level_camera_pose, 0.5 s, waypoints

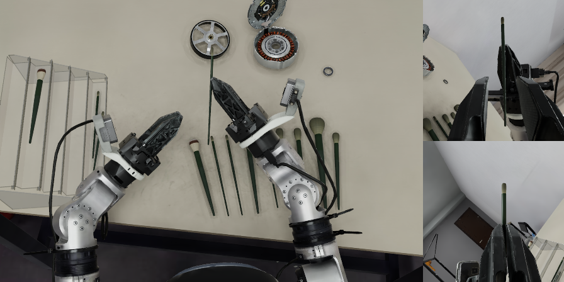R -6 626 405, -62 -41 67, 17 76 62, 4. L -71 653 359, 72 -29 63, 25 -73 -63, 25. Camera 849, -2 90 44, 100 2 0
R499656351438459567517576562004 L482663340572471563525427437025

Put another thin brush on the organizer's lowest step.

R496655351437457565515575564000 L484662339573469561523427435026
